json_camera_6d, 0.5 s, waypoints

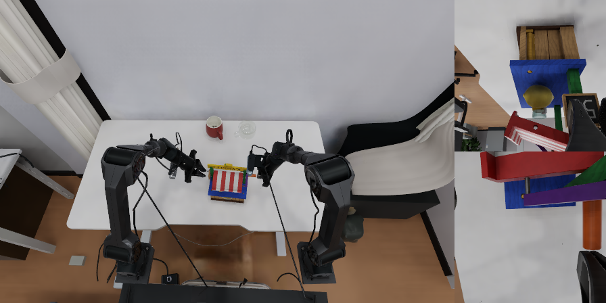R 136 103 1033, -25 48 84, 12 -85 52, 0. L -106 91 1062, 62 46 64, 9 -85 52, 16. Camera 1090, -1 -52 -85
{"right": {"position": [0.136, 0.103, 1.033], "rotation": [-0.962, -0.229, -0.150, 0.121, -0.847, 0.518], "gripper": 0.000}, "left": {"position": [-0.106, 0.091, 1.062], "rotation": [-0.779, 0.263, 0.569, 0.094, -0.849, 0.520], "gripper": 0.016}}

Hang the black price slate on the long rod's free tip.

{"right": {"position": [0.192, 0.102, 1.020], "rotation": [-0.962, -0.229, -0.150, 0.120, -0.846, 0.520], "gripper": 0.000}, "left": {"position": [-0.155, 0.086, 1.066], "rotation": [-0.781, 0.256, 0.570, 0.096, -0.852, 0.515], "gripper": 0.016}}
